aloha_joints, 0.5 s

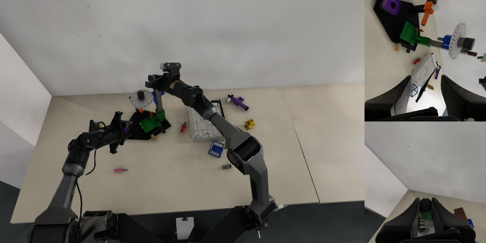R joints 35 116 -114 25 20 5, 495 86 332, 69 65 -30, 48 -73 -49, 17. L joints -4 67 -50 -42 41 -40, 315 194 241, 61 -45 -65, 60 -27 75, 44. Camera -130 5 992, 53 -3 -85, -6 -100 0
[-0.062, 1.168, -0.873, -0.729, 0.717, -0.691, 0.45, 0.613, 2.030, -1.993, 0.428, 0.343, 0.094, 0.17]

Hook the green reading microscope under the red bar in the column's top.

[-0.062, 1.168, -0.873, -0.729, 0.717, -0.691, 0.45, 0.618, 2.110, -2.088, 0.363, 0.380, 0.167, 0.00]
